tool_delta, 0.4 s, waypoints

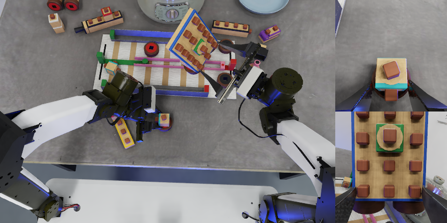R 106 572 356, -81 0 59, 54 -40 74, 77. L -32 763 260, 66 75 -1, -1 -1 -100, 40. Camera 795, -1 94 35, 100 1 0

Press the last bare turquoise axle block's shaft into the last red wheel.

R502530486489494501459 L510503482496506501499
